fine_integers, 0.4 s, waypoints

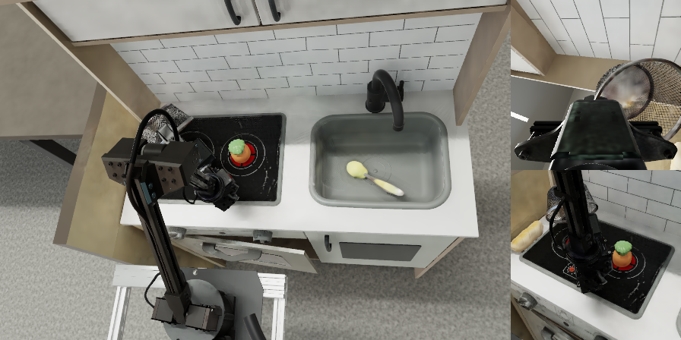R 304 78 119, 67 65 37, 29 23 -93, 4. Camera -9 -250 737, 35 23 -91, 6 -97 -23
30430,7810,11864,-11368,4569,-7372,418

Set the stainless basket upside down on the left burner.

30239,7951,9428,-11457,5060,-7191,0
